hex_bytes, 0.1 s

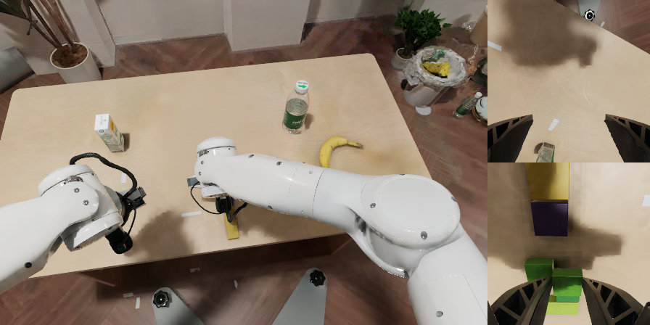R -60 739 350, -6 94 33, -99 0 -17, 26. L -269 640 224, -20 94 28, -82 0 -57, 70. Camera 772, 1 88 48, 100 -1 0

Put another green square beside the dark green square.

80B7FF80F800800800CCB8008008008008008001E5
